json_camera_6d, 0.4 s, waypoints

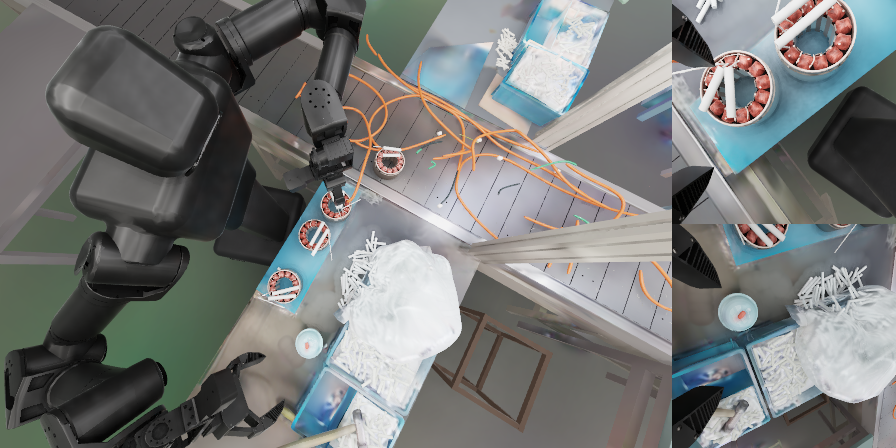R -136 355 524, 61 8 79, 56 66 -50, 94. L -12 -116 747, 0 18 98, -36 -92 17, 94. Camera 825, 0 -18 -98
{"right": {"position": [-0.136, 0.355, 0.524], "rotation": [0.557, -0.749, -0.358, 0.562, 0.657, -0.502], "gripper": 0.094}, "left": {"position": [-0.012, -0.116, 0.747], "rotation": [-0.933, 0.354, -0.069, -0.360, -0.917, 0.170], "gripper": 0.094}}

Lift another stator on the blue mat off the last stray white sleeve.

{"right": {"position": [-0.104, 0.284, 0.589], "rotation": [0.023, -0.989, 0.146, 0.957, -0.020, -0.290], "gripper": 0.094}, "left": {"position": [-0.012, -0.116, 0.747], "rotation": [-0.933, 0.354, -0.069, -0.361, -0.917, 0.170], "gripper": 0.094}}
